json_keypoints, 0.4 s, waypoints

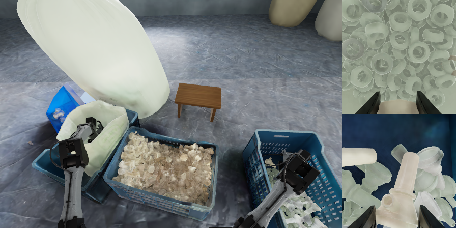R 363 -775 130, 26 -30 -92, -23 -94 24, 40. L 546 436 172, 16 1 -99, -23 -97 -5, 33. Camera -64 -54 1156, 67 0 -74, -1 -100 -1
{"right": {"points": [331.9, -738.8, 240.5, 369.7, -746.9, 123.0, 355.7, -803.2, 137.6]}, "left": {"points": [526.7, 434.8, 290.1, 540.1, 409.9, 170.5, 552.5, 461.7, 173.0]}}

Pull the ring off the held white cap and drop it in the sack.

{"right": {"points": [336.4, -746.1, 232.5, 368.9, -777.1, 120.7, 364.2, -795.7, 126.3]}, "left": {"points": [522.4, 428.4, 261.9, 534.1, 421.1, 142.2, 538.5, 440.6, 143.1]}}
